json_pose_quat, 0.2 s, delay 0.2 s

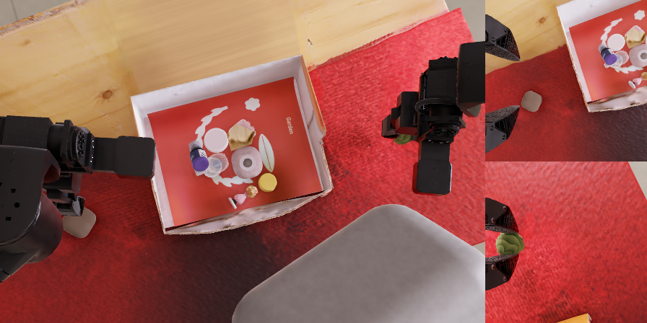R 310 -276 45, 1 0 -100, 41 91 0, 26. L 380 230 183, 1 0 -100, -93 38 0, 62. Camera 152 61 1158, 18 -6 -98, -32 -95 0
{"right": {"position": [0.310, -0.276, 0.045], "rotation": [0.003, 0.208, 0.978, 0.001], "gripper": 0.026}, "left": {"position": [0.380, 0.230, 0.183], "rotation": [0.003, -0.557, 0.831, 0.000], "gripper": 0.062}}

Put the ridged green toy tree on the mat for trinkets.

{"right": {"position": [0.307, -0.277, 0.019], "rotation": [0.000, 0.209, 0.978, -0.002], "gripper": 0.044}, "left": {"rotation": [0.003, -0.557, 0.830, 0.000]}}
